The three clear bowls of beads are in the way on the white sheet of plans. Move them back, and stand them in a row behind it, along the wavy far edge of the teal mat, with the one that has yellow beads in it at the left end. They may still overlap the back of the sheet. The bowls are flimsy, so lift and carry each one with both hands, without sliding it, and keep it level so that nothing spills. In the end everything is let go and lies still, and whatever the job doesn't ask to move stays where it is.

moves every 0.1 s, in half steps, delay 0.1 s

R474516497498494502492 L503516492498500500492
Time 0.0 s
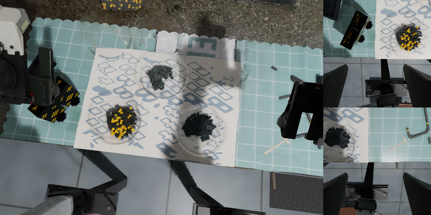C578 R569617269505589546599500488087 L432617288503587549599502490087

R449530491496488502492 L506532481494500499492
R451524491498490502495 L504526481496500498495
R445516494506492501492 L506518483502498500491
R438518498510494501492 L509518487508496499491
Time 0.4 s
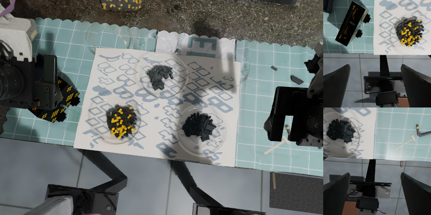C578 R562623268501591542600502494078 L432623286504590543599501489078

R423526498508492501495 L510526483506496497494
R445518498506498501500 L509518485506496497500
R448518503508502503492 L509518489506494497491
R441520510514502503492 L512520495510492497492
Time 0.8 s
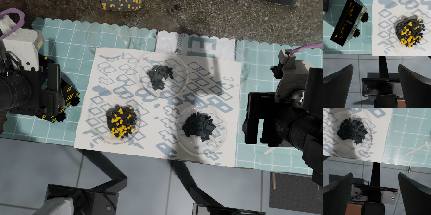C578 R551628269497590544600503501070 L433628284504590544600500490069

R427526510515500505495 L511526493510492497495
R450514503510504503500 L509516493508492497500
R452516505513506505492 L509516493508492497491
R445518512517506504492 L510520495510490497491
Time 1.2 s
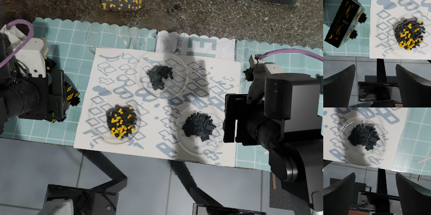C578 R541634271494587548600505504062 L434633283504588546600500493061

R431524511517502506495 L511526493510490495495
R452516505513504505500 L507516493508492495500
R452516507513506505492 L507518493508490495492
R445518512517504504492 L510522495510490495492
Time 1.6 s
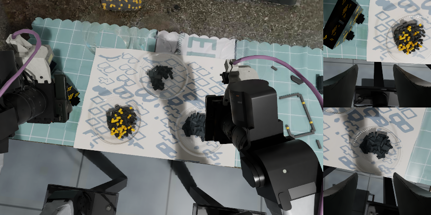C578 R531640273491584553600507506054 L435638283503587549600498496053

R431524515519502506495 L511528493508490495495
R456516507513504505500 L510516495508492497500
R457516509513506505492 L510516497508490497491
R448518518517506506492 L508520497510488495491
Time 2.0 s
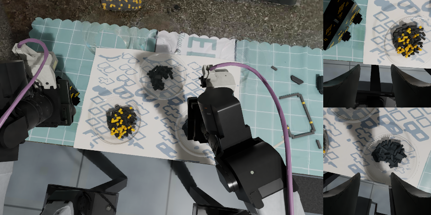C578 R521645276488580559599509509046 L436643282503586551600497499046

R436526519519504506500 L508528495510488495495
R436534519517504506494 L510530495510488495494
R436540521515504505495 L512532495510488495494
R444538518512504503500 L510528495508488495500
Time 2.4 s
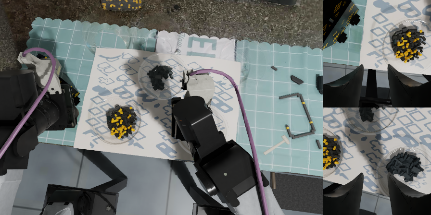C578 R509649279483572567599513512036 L438649282502584554600495503036

R444540518512504503500 L508530495508486495500
R440540520517502504500 L508532497510486495500
R448536518515502505500 L506528495508488495500
R451542513512502503500 L505532493508488495500
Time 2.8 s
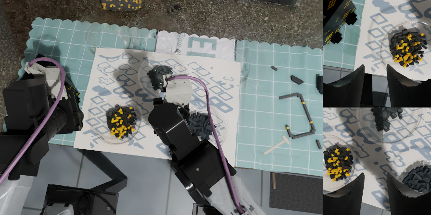C578 R497656283479565573598515515034 L439656281501583556599493508034

R449542515512502503500 L508536495508488495500
R453540513510502501500 L507534493506490495500
R461538512508504499500 L506532495506490495500
R467528513508504501500 L504528500506492495500
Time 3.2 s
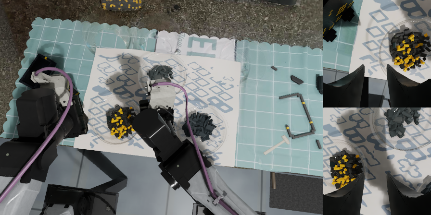C578 R488663286476560576597517517034 L440663280500582558599491512034

R469522513508504503500 L504526500504492498500
R475518511506504501500 L504520500504494498500
R479516508506504501500 L502516502504494498500
R486510505 L502508502504496500500
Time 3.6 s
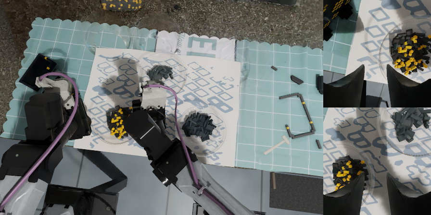C578 R483667288476557579597517517034 L440668279500581558598490514034

R490498505506504503500 L501498506508496499500
R493492507506504503500 L501490512510496499500
R491486509507504505500 L501488514512496499500
R491486509507504505500 L502486516512496499500
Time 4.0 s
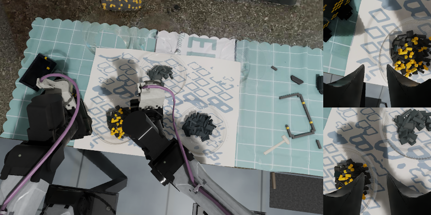C578 R482667289476555580597519517034 L440669280499580559598490515034

R489484511509504507500 L501486514510496499500
R491488509507504505500 L501490510508496497500
R494494505 L501490508506496497500
R496498502 L503492506506496497500
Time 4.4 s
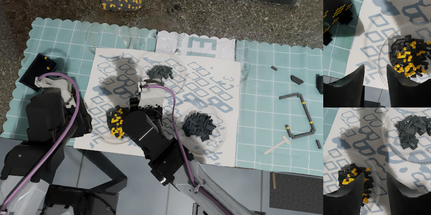C578 R481665290475552582596521517034 L440668281499579562598489515034

R496498500 L503492506506498499500
R496498500 L500492504506498499500
R496498500 L500492504
R496498502 L500494502
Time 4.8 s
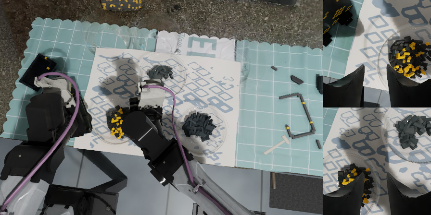C578 R481665290476551582597521516034 L440667282499578562598489516034

R498496502
R498496500
R496496500
R498496500
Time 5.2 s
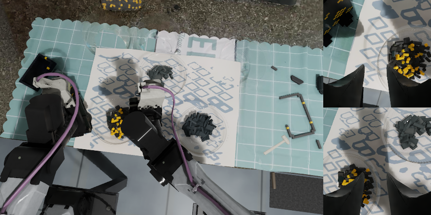C578 R481665290476551582597521515034 L440667282499577564598488516034

R498496502
R498496502
R500522496498500498500 L503526494496500500500
R499548490498498496500 L507550487494502501500
R503550488495498494500 L505544485492500501500
R508564483493500493500 L503546490492500501500
R505556487495500494500 L504544498
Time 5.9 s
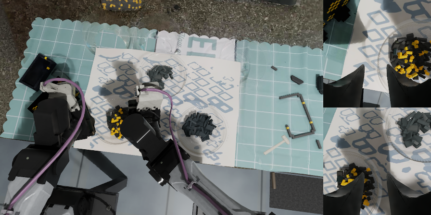C578 R480670290475551583596521516034 L441672281499578563598489516034

R505556487495500494500 L503550494494500501500
R507554489495500494500 L501546492494498501500
R507546491 L500536496
R505540491 L500532496
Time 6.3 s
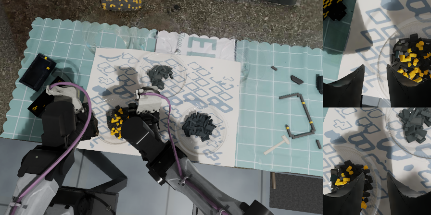C578 R479676289475551582597520516034 L442679281499578563598489516034

R507536491 L500530496
R507532491 L500526496
R507526491 L500520496
R505516493498502498500 L500510502498500500500
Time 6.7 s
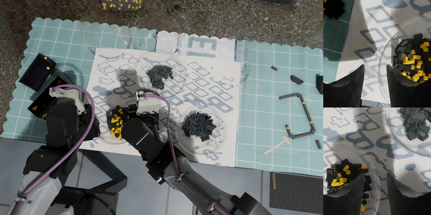C578 R479680289476551582597520516034 L442683281499578563598489516034

R502508498502502502500 L501500510502500500500
R502506498 L501500508
R508512495 L500504502
R509518491 L500506500
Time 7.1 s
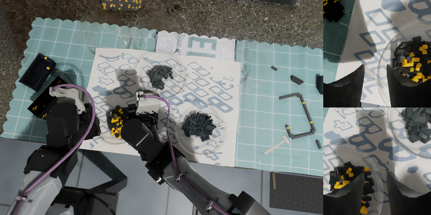C578 R478679290475549584596522516034 L442682282499577564598488516034

R509518491 L500506500
R509518493 L500506500
R509516493 L500506500
R507512493
R504506498
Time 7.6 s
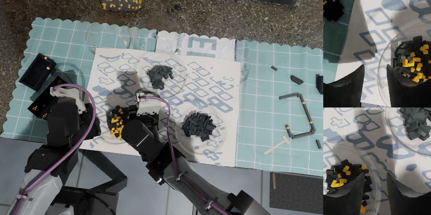C578 R479680289476550583597521515034 L442683282499577563598488516034

hold
hold
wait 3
R500500500498500500466 L500496502502500500465
R500500500498500500466 L500498502502500500465
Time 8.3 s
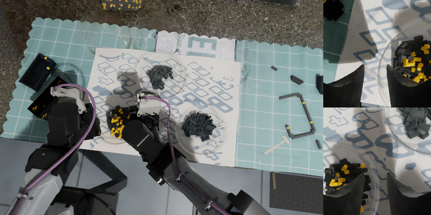C578 R479681289476550583596521516025 L442683282499578563598488516024

R500500500500500500485 L500498502500500500485
R504500502500500498489 L496498500500498500487
R504500502500500498489 L496498500500498500487
R502500502500500498489 L496498500500498500487
R495472509504500504490 L499474514508500499490
R489446513509500509490 L501448530516500498490
R487432513509500509490 L503434528516500498490
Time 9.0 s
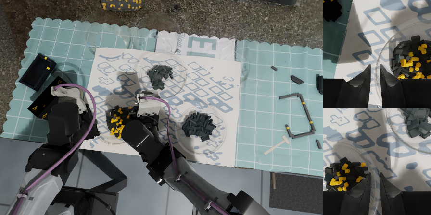C578 R479681289475551583596521516013 L443683282499577563598488516013

R487418513509500509490 L503424528516500498490
R489432511507500507490 L500438522514498499490
R493452509507500505490 L500456516510498499490
R495468507504500504490 L499472510506498499490
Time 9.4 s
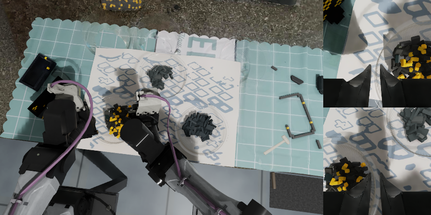C578 R479676289475550583596522516013 L443678282499577564598488515013

R496474504502500502490 L498478504504498500490
R500478504502500500490 L498480502502498500490
R501476506 L498480504
R501472508 L499478510506500499490
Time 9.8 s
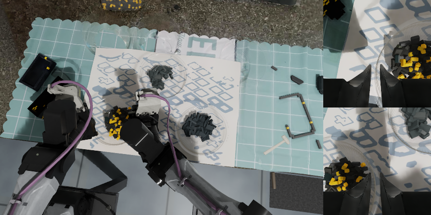C578 R478677288474553581596522516013 L442678281499579561598489516013

R503470510506502499490 L499476510508500499490
R503470512506504499490 L499476510508500499490
R501470512506504499490 L499476512508500499490
R501468512508504501490 L499476514508498501490
